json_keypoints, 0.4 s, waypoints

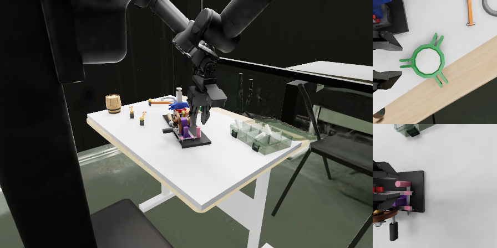R 239 -135 89, 9 22 -97, -93 38 0, 26. L 455 70 83, 0 0 -100, 83 -55 0, 39. Camera -279 -695 402, 59 71 -40, 77 -64 0
{"right": {"points": [227.9, -161.3, 205.7, 260.0, -144.0, 89.1, 217.5, -126.6, 89.1]}, "left": {"points": [455.0, 69.3, 202.7, 479.7, 53.5, 82.7, 430.6, 86.0, 82.8]}}

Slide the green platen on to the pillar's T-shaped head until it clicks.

{"right": {"points": [227.8, -161.2, 205.8, 259.7, -143.8, 89.2, 217.3, -126.5, 89.1]}, "left": {"points": [458.8, 66.3, 160.9, 485.2, 54.1, 40.7, 432.7, 81.9, 41.0]}}
